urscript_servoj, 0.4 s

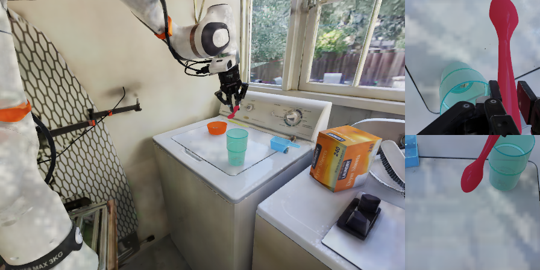R joints 12 11 8 -110 -4 133 121, 621 220 225, 23 7 -97, 96 -16 21, 18. Camera 219 -387 431, 35 84 -40, 91 -41 -6
servoj([0.2067, 0.1849, 0.1459, -1.9237, -0.0654, 2.3299, 2.1061])
rq_move(199)

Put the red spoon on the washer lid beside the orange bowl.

servoj([0.2542, 0.2657, 0.1484, -1.9781, -0.0222, 2.5723, 2.3536])
rq_move(255)
